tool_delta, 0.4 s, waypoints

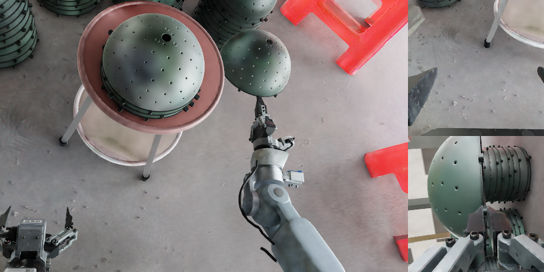R 445 812 450, 3 13 99, 0 99 -13, 6. L -58 813 133, -2 59 81, 100 -2 3, 101. Camera 1028, 31 88 36, 94 -33 0

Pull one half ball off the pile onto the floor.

R463642511474523505494
